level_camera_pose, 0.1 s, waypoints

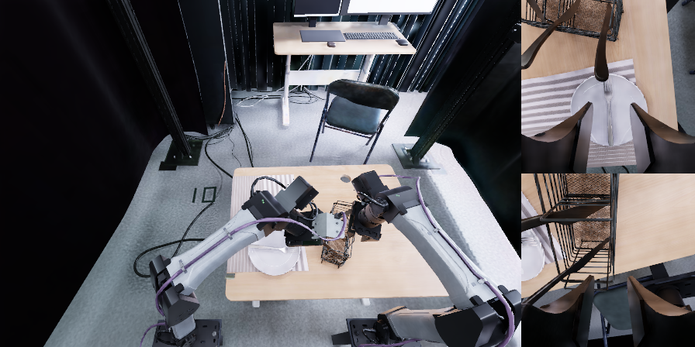R 295 692 291, 6 97 23, 94 2 -34, 35. L 119 632 263, 62 78 1, -16 14 -98, 38. Camera 878, -2 78 62, 100 2 0
R574673323506597523594502466035 L530658316562578501484514402038

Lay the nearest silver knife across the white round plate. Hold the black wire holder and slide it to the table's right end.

R575674322509597522594500465034 L531659318562579504487515402039
